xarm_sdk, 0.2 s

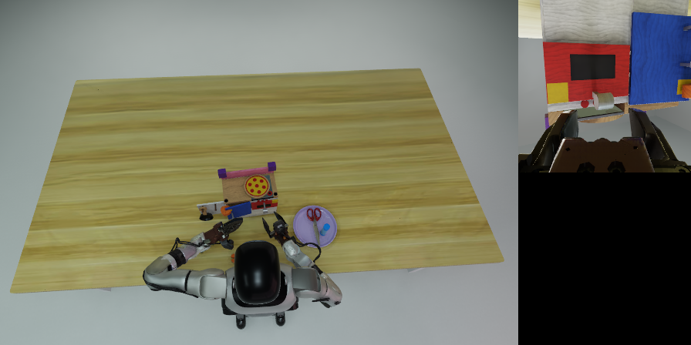R 273 -51 174, 88 46 -14, -46 89 0, 46. L 228 60 277, 40 -90 19, -49 -4 87, 45. Camera -110 -7 1299, 46 -1 -89, -4 -100 -1
right.set_servo_cartesian([273.2, -51.1, 173.8, -178.9, 82.0, -151.4])
right.set_gripper_position(491)
left.set_servo_cartesian([228.0, 60.1, 277.1, 77.9, -27.0, 29.4])
left.set_gripper_position(482)

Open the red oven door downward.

right.set_servo_cartesian([273.9, -50.7, 173.1, -177.6, 81.9, -150.1])
right.set_gripper_position(512)
left.set_servo_cartesian([228.2, 60.2, 276.9, 77.9, -27.0, 29.4])
left.set_gripper_position(493)
